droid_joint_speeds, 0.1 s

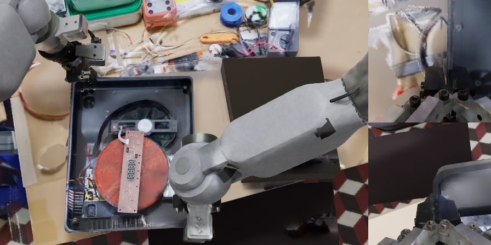R joints 26 69 -96 110 -9 -13 -55, 285 -23 32, -1 0 -100, 15 99 0, 3. L joints -22 -77 104 -33 -55 -9 60, 623 152 32, -5 -31 -95, -99 16 0, 4. Camera 106 33 1028, 36 -6 -93, -17 -99 0

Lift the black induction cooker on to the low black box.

[0.22, -0.10, 0.13, 0.20, 0.15, 0.01, -0.15, 1.00, -0.29, 0.13, 0.00, -0.36, 0.00, 0.14, 0.02, 1.00]
